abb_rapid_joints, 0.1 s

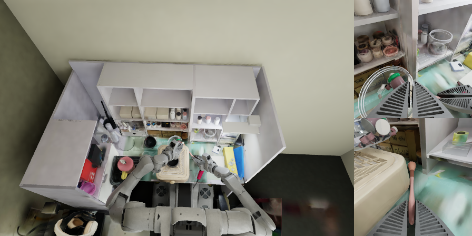R joints -93 -43 -22 -115 39 -35 6, 493 -70 20, 58 54 -60, 59 -79 -14, 13. L joints 77 36 19 -136 -74 70 39, 517 36 175, 65 -39 -65, -52 -86 0, 5. Camera -87 41 1482, 54 2 -84, 3 -100 0
T_ROB_R: MoveAbsJ [-93.0,-43.3,-21.9,-115.0,38.8,-35.1,6.5], vmax, fine, tool0;
T_ROB_R: g_MoveTo 12.8;
T_ROB_L: MoveAbsJ [76.7,36.3,18.6,-135.9,-73.9,69.6,38.8], vmax, fine, tool0;
T_ROB_L: g_MoveTo 5.2;

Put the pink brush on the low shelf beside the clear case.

T_ROB_R: MoveAbsJ [-94.6,-44.5,-20.0,-117.4,40.0,-36.0,6.2], vmax, fine, tool0;
T_ROB_R: g_MoveTo 0.0;
T_ROB_L: g_MoveTo 0.0;
